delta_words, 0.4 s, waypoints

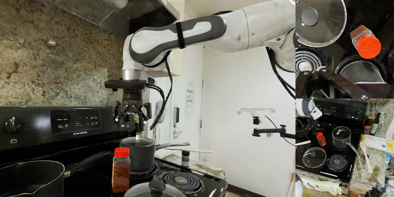R -57 109 556, 0 100 0, -96 0 30, 88. Camera 317, 0 -2 100, 100 -5 0

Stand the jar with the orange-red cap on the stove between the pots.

R left 2 up 7 near 1 ccw 1 close 1
